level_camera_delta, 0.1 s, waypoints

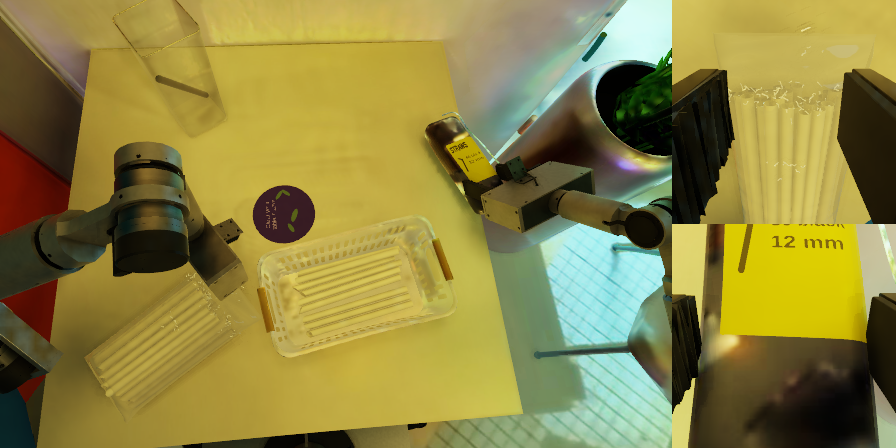R 310 671 321, -29 77 57, 89 0 46, 64. L -154 601 137, -5 100 -5, 65 -1 -76, 40. Camera 750, 4 94 32, 100 -5 0

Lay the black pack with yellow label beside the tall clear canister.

R500500500501500500497 L500500501501500500501
